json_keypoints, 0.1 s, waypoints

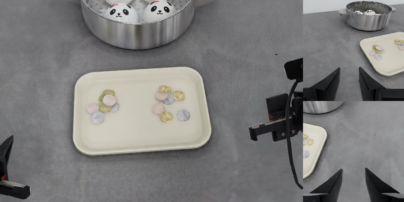R 276 -197 120, 74 7 -67, 17 -98 9, 33. L 248 229 107, 86 -31 -41, -34 -94 1, 27. Camera -33 31 620, 54 -4 -84, -8 -100 0
{"right": {"points": [187.6, -204.7, 200.1, 271.7, -170.8, 117.2, 280.9, -222.5, 122.1]}, "left": {"points": [144.8, 266.3, 156.7, 239.6, 206.9, 107.3, 255.5, 251.3, 107.0]}}

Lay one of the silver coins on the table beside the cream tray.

{"right": {"points": [228.7, -152.6, 213.0, 288.4, -120.3, 110.7, 301.3, -170.4, 115.6]}, "left": {"points": [162.6, 240.6, 164.2, 240.5, 167.2, 105.3, 265.4, 205.7, 108.1]}}
